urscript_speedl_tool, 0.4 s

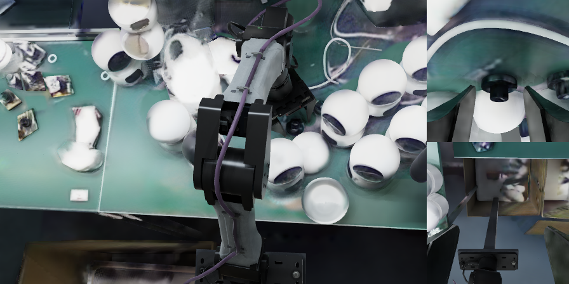R 617 749 254, 3 87 48, 100 0 -6, 87. L -36 1042 296, 8 99 -14, 87 0 49, 49. Camera 1060, -18 95 24, 98 18 0

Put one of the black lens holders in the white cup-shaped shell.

speedl(in_tool([0.000, 0.000, 0.000, 0.00, 0.00, 0.00]), a=5) # right
rq_move(0) # right
speedl(in_tool([0.000, -0.001, 0.006, 0.00, -0.01, 0.00]), a=5) # left
rq_move(110) # left
